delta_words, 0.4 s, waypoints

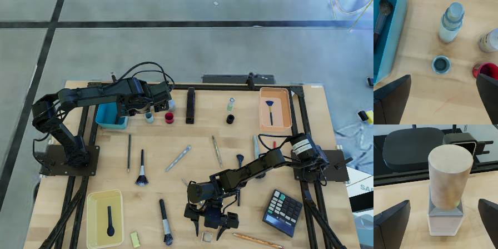R 71 993 26, -17 56 -81, -98 0 21, 65. L -164 903 478, -4 94 35, 99 -1 15, 63. Camera 1046, 0 91 41, 100 0 0

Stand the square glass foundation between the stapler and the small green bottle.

R left 1 down 8 near 8 ccw 1 close 40 L right 0 tipaway 0 open 1
